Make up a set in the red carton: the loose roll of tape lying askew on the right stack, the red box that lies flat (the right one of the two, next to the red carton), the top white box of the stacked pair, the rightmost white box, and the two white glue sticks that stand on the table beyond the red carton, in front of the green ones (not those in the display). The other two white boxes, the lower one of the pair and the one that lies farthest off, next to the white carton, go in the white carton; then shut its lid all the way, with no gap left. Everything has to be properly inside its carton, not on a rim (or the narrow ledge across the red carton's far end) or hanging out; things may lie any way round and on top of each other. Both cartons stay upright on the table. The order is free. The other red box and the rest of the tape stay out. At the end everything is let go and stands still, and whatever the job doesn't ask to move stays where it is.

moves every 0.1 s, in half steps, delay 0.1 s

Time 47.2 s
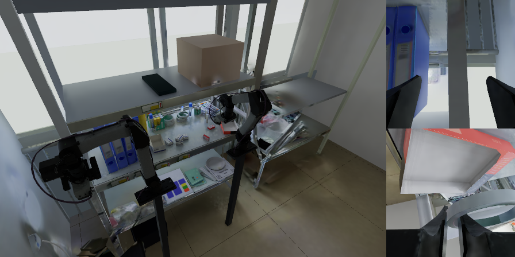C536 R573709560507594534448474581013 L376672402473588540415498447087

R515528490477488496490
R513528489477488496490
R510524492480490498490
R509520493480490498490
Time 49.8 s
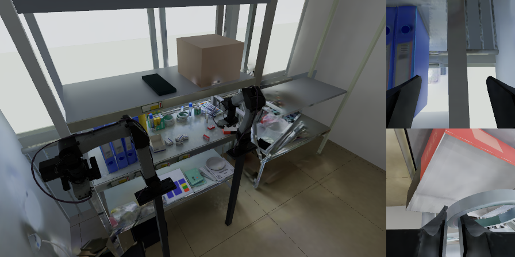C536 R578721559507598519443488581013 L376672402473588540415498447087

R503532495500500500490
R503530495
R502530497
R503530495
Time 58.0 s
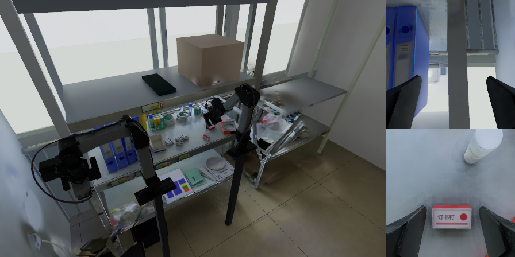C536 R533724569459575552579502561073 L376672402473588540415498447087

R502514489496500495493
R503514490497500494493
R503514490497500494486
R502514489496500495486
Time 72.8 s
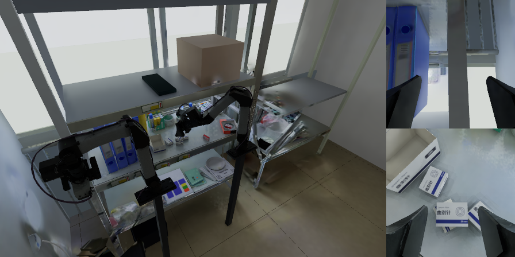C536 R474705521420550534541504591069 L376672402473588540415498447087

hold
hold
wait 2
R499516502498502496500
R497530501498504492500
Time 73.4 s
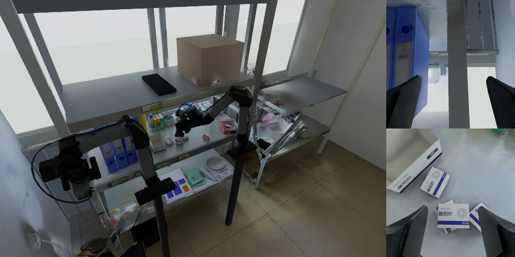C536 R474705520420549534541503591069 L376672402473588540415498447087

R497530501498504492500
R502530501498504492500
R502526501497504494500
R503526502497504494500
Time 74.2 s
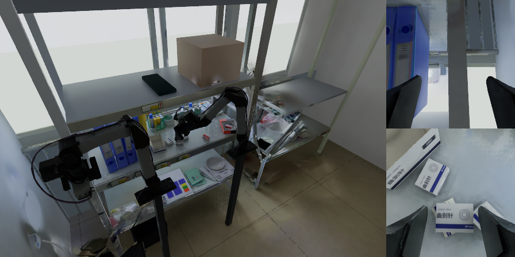C536 R473713520423555533541501591069 L376672402473588540415498447087

R503520502499504495500
R503516502498504496500
R503510502
R503506502
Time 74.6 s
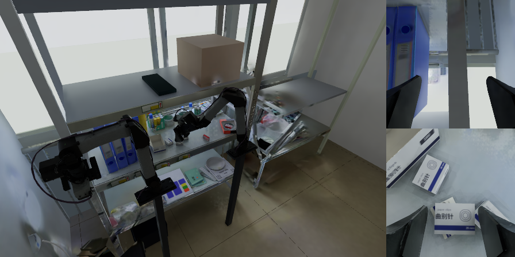C536 R473716520425557533541500591069 L376672402473588540415498447087

R503504502498504499493
R503504502498504499493
R503504502498504499486
R503504502498504499486
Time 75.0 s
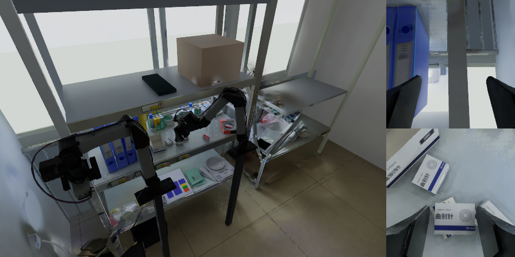C536 R473716520425557533541500591061 L376672402473588540415498447087

R503504502498504499486
R503502502498504499486
R503502502498502499486
R503502502501502498486
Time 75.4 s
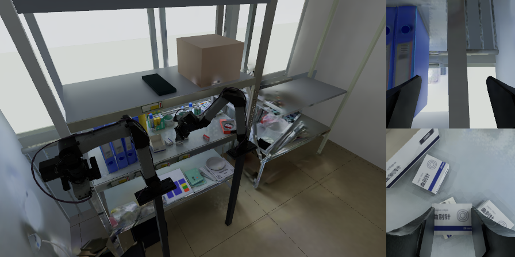C536 R473716520425557533541501591044 L376672402473588540415498447087

R503502502501502498486
R503502502501502498493
R503502502501502498493
R503502502501500498493
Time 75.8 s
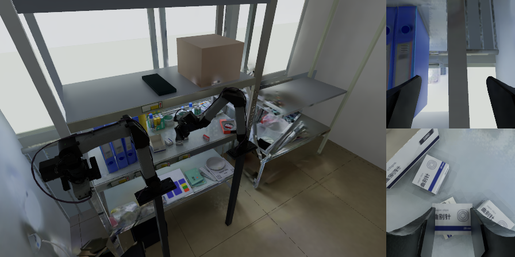C536 R473716520425557533542501591043 L376672402473588540415498447087

R503502502
R503502502
R502502501
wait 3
R504478500501500505490
R504452500503500511490
R516432512503504515490
R528414523504506521490
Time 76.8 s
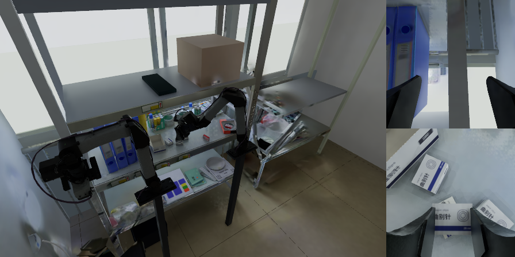C536 R473715520425557534542501591044 L376672402473588540415498447087

R547428542502512520490
R569460557501518510490
R581488568501520503490
R566496550500516500490
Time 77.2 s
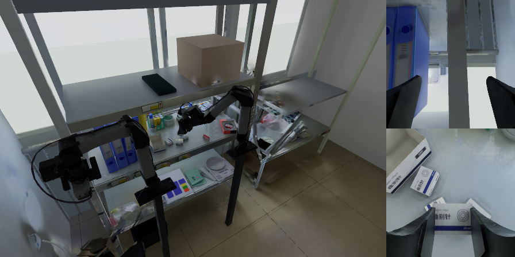C536 R479705526423550539547504588043 L376672402473588540415498447087

R568492547501516503490
R569488548501516505490
R582488558501520505490
R565488547501516505490
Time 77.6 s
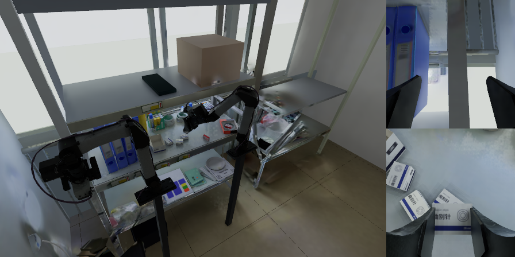C536 R489705534427551546555504583044 L376672402473588540415498447087

R564490545502514504490
R570492543501516503490
R582494550502518501490
R567494537502512501490
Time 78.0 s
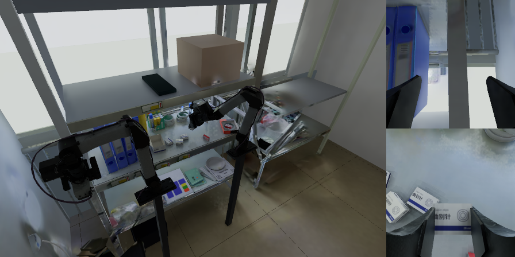C536 R498703542432550554564504577044 L376672402473588540415498447087

R565496536503512502490
R570500534503512502490
R582498541503516502490
R563496530502510504490
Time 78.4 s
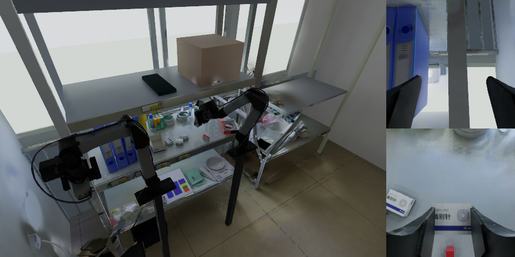C536 R509703551439549563573503568044 L376672402473588540415498447087

R560494528502510504490
R564498529503510502490
R578498534503516502490
R560498524503510502490
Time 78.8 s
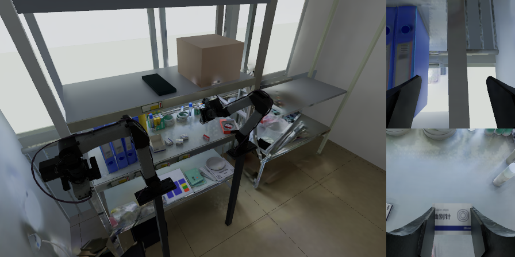C536 R520701558447547570581503559044 L376672402473588540415498447087

R559498523503510502490
R565500524503512502490
R578500529503516502490
R561500519503510502490
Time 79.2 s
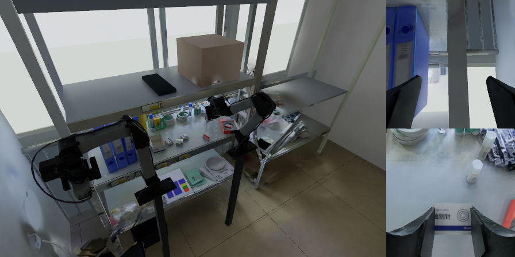C536 R530700565456546577587502548044 L376672402473588540415498447087

R556496519504510505490
R559494523506510506490
R565492527508514507490
R569496524510514506490
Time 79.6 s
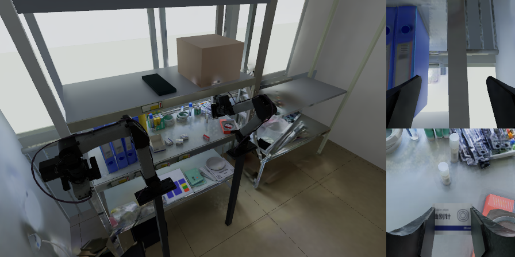C536 R542699571466545583593503537044 L376672402473588540415498447087

R568502522513514505490
R555500516513510505490
R555504516513510505490
R555506516513510505490
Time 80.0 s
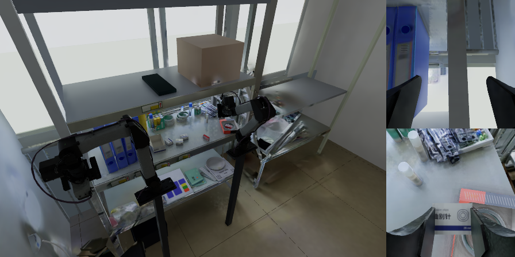C536 R554702574477545586597502524044 L376672402473588540415498447087

R540502512511504504490
R532506512508504502490
R531510514506504501490
R539524513502508501490
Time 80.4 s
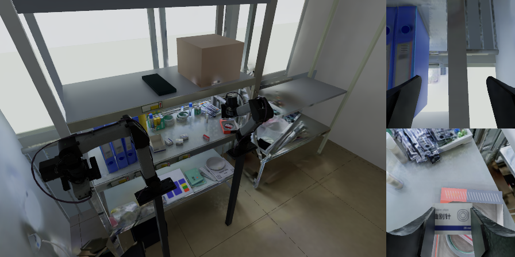C536 R563704576485545588599502515044 L376672402473588540415498447087

R540530512497508501490
R519518507
R512518507499498502490
R505516507499498502490
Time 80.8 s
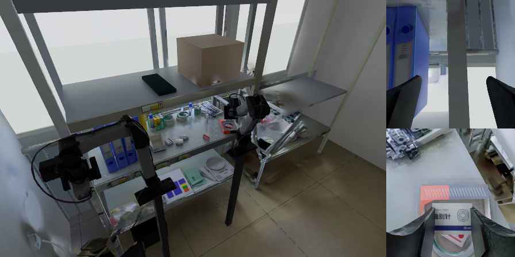C536 R570710578493550586600501507044 L376672402473588540415498447087

R505512507
R499508509502496501490
R497500512503494502490
R496502514503494502490
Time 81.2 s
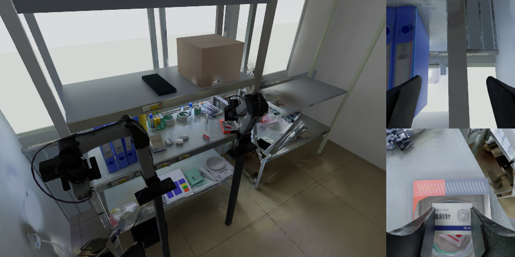C536 R571715577495556583600500506044 L376672402473588540415498447087

R495494516505494503490
R492490518507494504490
R491488520508494502490
R491490523507494504490
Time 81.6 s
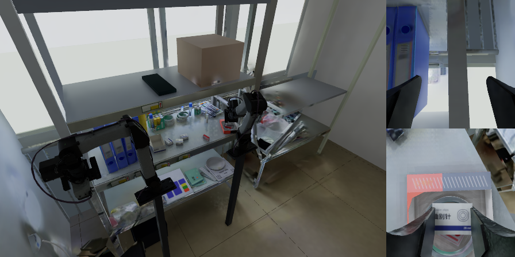C536 R571719576496560580600500506044 L376672402473588540415498447087

R492488521507494504490
R493488517507494504490
R493486512508494502490
R493486512508494502490
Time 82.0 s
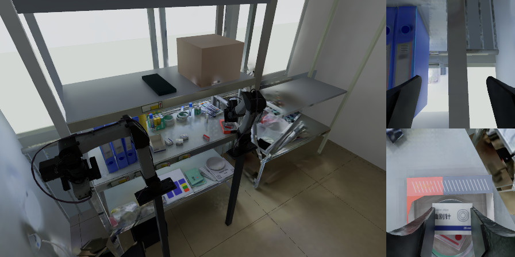C536 R571719577496560580600499506044 L376672402473588540415498447087

R493486512508494502490
R493486512508494502490
R493486512507494504490
R494488510507496504490
R498490508505498503490
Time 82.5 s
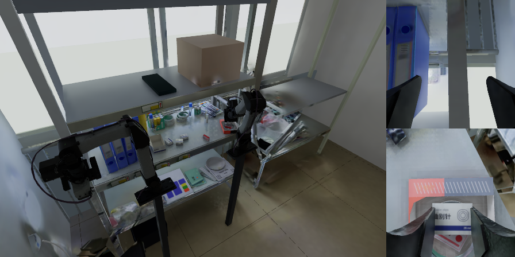C536 R571719578494559580600500507044 L376672402473588540415498447087

R497492505
R499496502
hold
hold
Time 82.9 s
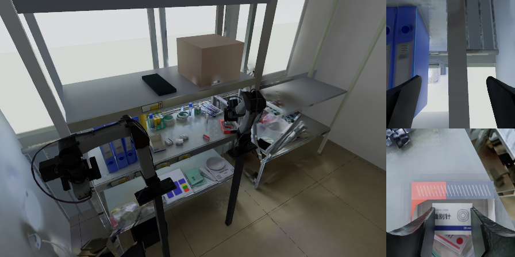C536 R570718579493558581600501508044 L376672402473588540415498447087

hold
R500498500500500500514
R500498500500500500512
R500498500500500500509
hold
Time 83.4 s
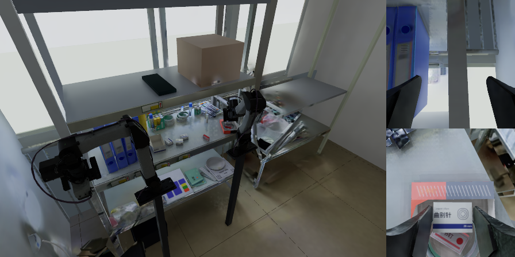C536 R570718579493558581600501508055 L376672402473588540415498447087

hold
hold
R510484494506504497500
R520468486510510494500
R496436484517508494500
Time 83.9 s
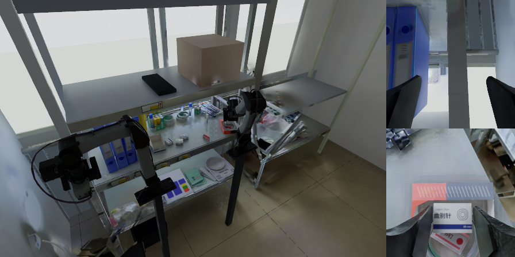C536 R570715580492556583600501508055 L376672402473588540415498447087

R473426479517508491500
R448448470509504493500
R443466471502504497500
R447482471499506502500
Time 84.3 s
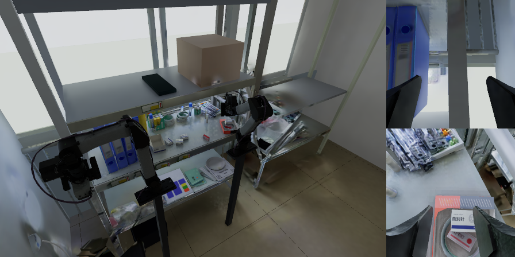C536 R562701579489543590599499513055 L376672402473588540415498447087

R466494475497510501500
R462498473496508502500
R453500470495506504500
R439502466494504506500
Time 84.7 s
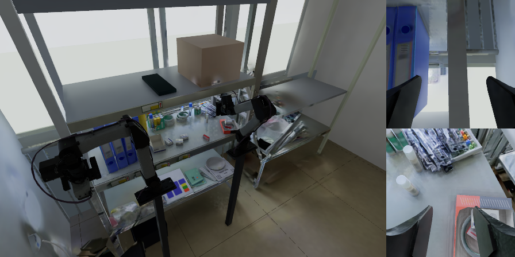C536 R552697575485541590599500516055 L376672402473588540415498447087

R454506471495506504500
R457518470492508502507
R455526466490508501507
R442528461490504501500
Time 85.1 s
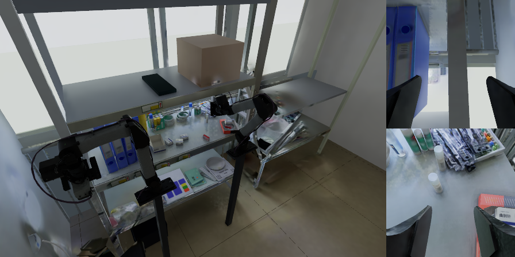C536 R540696571479540589598504522060 L376672402473588540415498447087

R456524467491506499500
R461524468491508499500
R456524465493508500500
R444528458491504499500
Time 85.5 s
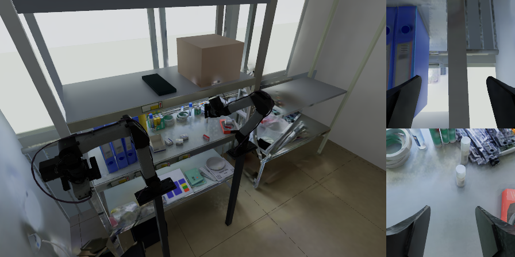C536 R529697565473542587596508526062 L376672402473588540415498447087

R460528465492506498500
R464528467495508497505
R460530465495510497505
R447534455495506497500
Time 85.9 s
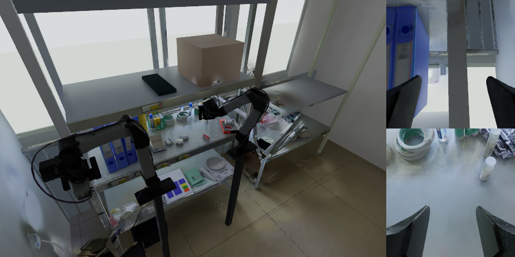C536 R518698559469544584595511530065 L376672402473588540415498447087

R463530464496508495500
R466530466498508496500
R463530464499508495500
R452536456498506492500
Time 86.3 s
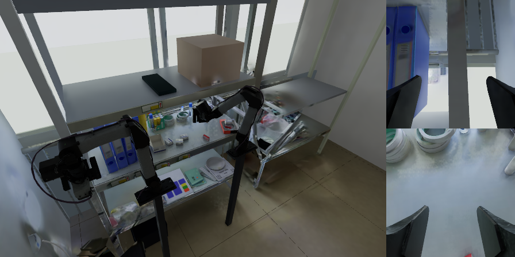C536 R507701553465545582594513533066 L376672402473588540415498447087

R466532464500506493500
R470536464501508491500
R470540464501508491500
R462542459502506489500
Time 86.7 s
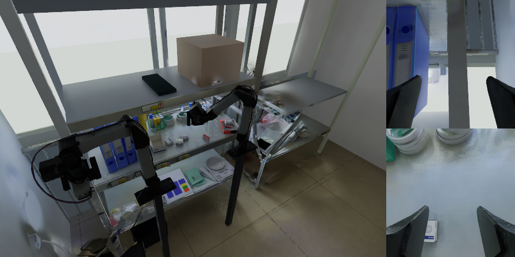C536 R496703546462545581592515535066 L376672402473588540415498447087

R471540462502506489500
R484538472502508489500
R494538478504508489500
R498538483504508489500
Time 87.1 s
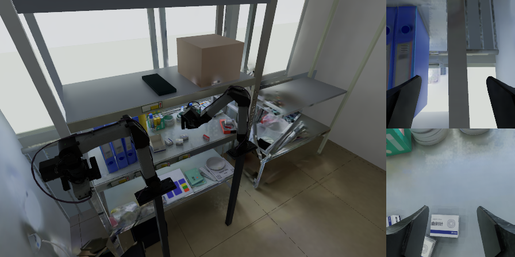C536 R487706540459546579591516538066 L376672402473588540415498447087

R503536483505508487500
R504532489504508489500
R506528490504510489500
R511530490505510487500
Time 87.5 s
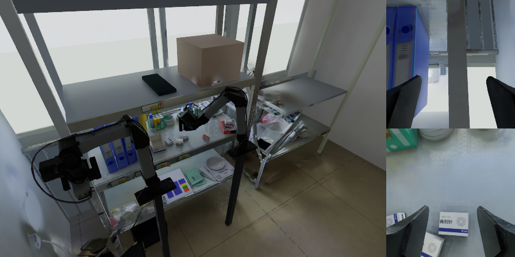C536 R483708538459546579591516538066 L376672402473588540415498447087

R513532489505508487500
R515534490505508487500
R517534494505508484500
R518530497505508487500
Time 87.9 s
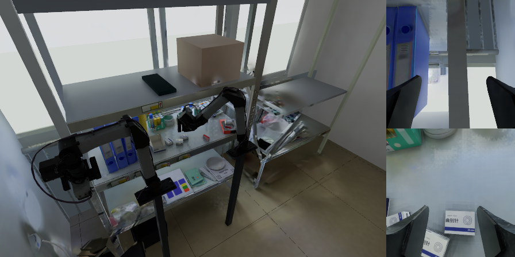C536 R481708536459546579591517538066 L376672402473588540415498447087

R523528497505508487500
R525528496505508487500
R525528496505508487500
R524528498506508485500
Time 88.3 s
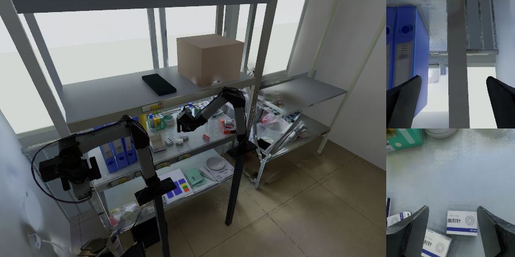C536 R481709536459546579591517538066 L376672402473588540415498447087

R523524500505506487500
R520516502503506490500
R514506504503504495500
R508504502
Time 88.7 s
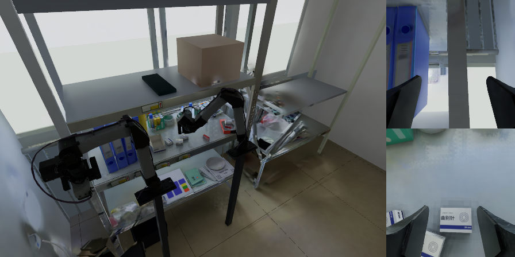C536 R483711536463546581593511536066 L376672402473588540415498447087

R504504500
R501504498
R501504498
R501504498
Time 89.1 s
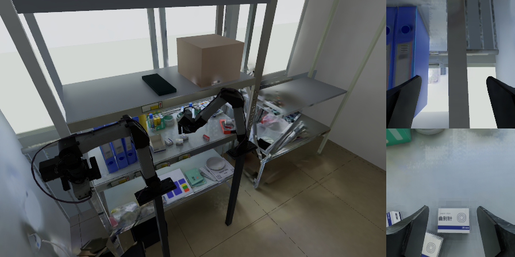C536 R484711536464546582593511535066 L376672402473588540415498447087

R501504498
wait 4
R500516504499500495500
R498530508498502492500
R497528510498502492500
R494524510499502495500
R488512509498502499500
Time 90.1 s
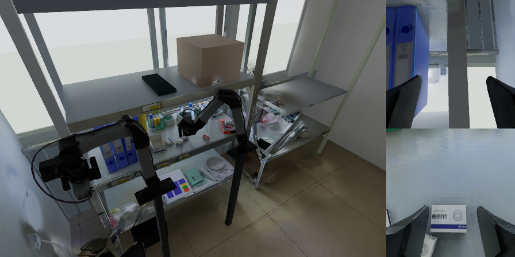C536 R485717536467548581594505535066 L376672402473588540415498447087

R483510509498502499500
R483504509
R486500508
R488500509499502502500
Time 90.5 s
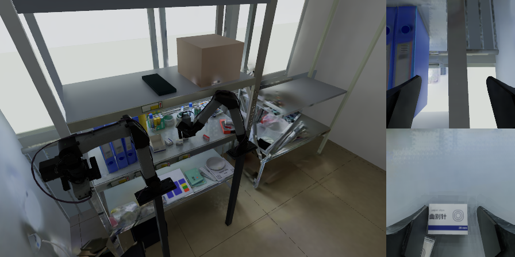C536 R485721536469549581594501535066 L376672402473588540415498447087

R488506509
R486508508498502499500
R486504508
R488500509
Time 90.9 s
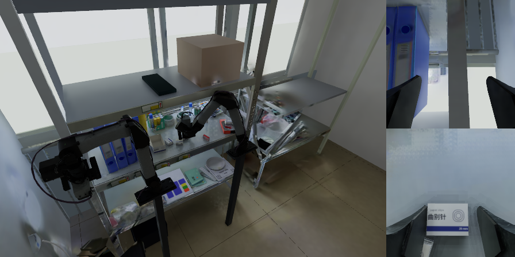C536 R484723536470550581594500535066 L376672402473588540415498447087

R493500508
R493500508499502502493
R493498508499502502493
R493498508499502502486
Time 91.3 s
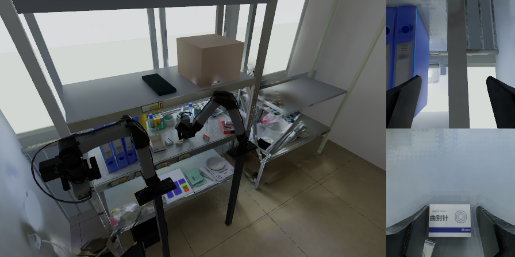C536 R484723536470550581594500535062 L376672402473588540415498447087

R493498508499502502486
R496498507499502502486
R498498508499502502486
R499498506499500502486
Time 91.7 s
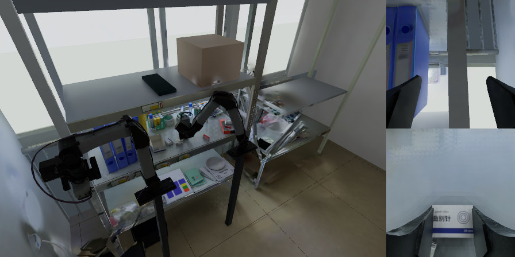C536 R483723536470550581594500534045 L376672402473588540415498447087

R498498503499500502486
R497498501499500502493
R495498497499498502493
R495498497499498502493
